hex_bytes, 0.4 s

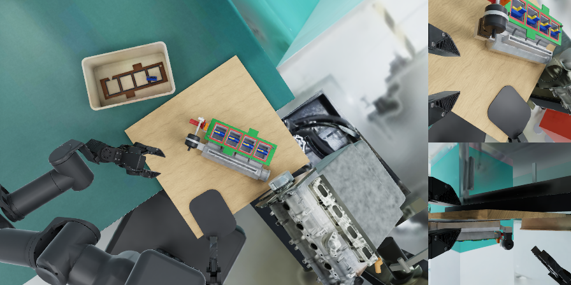R -7 1515 -280, 0 0 100, 0 -100 0, 35. L -188 1396 -9, 65 74 -17, -26 0 -97, 55. Camera 1532, 0 100 5, 100 0 0

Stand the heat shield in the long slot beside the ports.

8007FC804800800800B838008008008008008007F7
